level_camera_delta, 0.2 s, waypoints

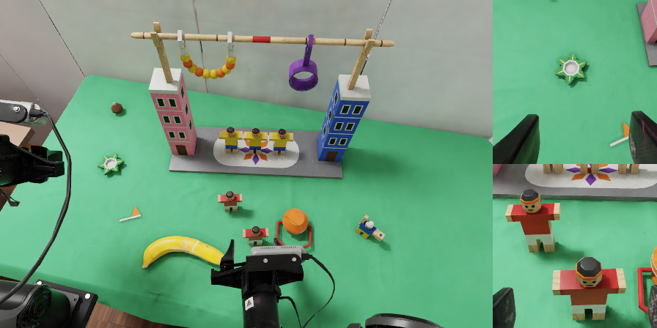R 16 637 185, -5 49 87, 100 2 4, 78. L -341 454 282, 7 77 64, 99 1 -11, 51. Camera 724, 0 86 51, 100 0 0

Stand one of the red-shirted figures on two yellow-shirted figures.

R505508493498501497501 L500500500500500500501
